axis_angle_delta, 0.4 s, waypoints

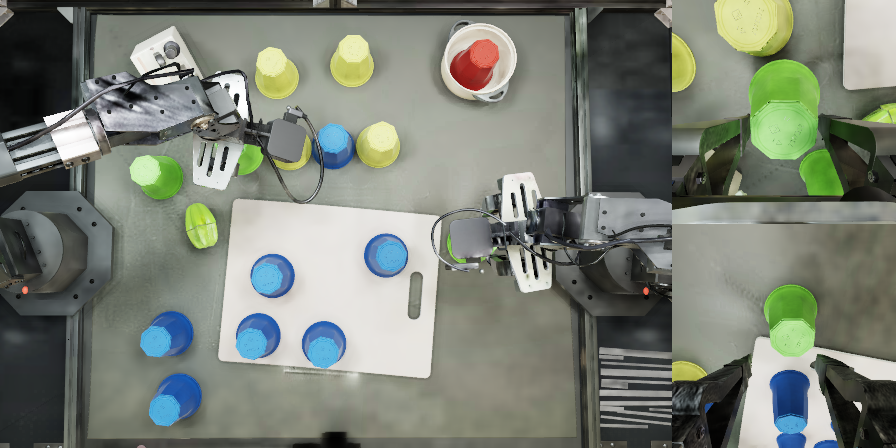R 24 -228 117, -2 22 -97, -99 -14 -1, 54. L 162 154 107, 1 -1 -100, -98 18 -1, 50. Camera 2 1 850, 5 -1 -100, 0 -100 1

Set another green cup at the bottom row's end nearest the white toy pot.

right position: -0.7 -0.5 -0.8; rotation: -0.89 0.43 0.16 1.4; gripper: 5.4
left position: 0.9 0.4 -1.0; rotation: 0.86 0.23 -0.46 1.2; gripper: 3.6
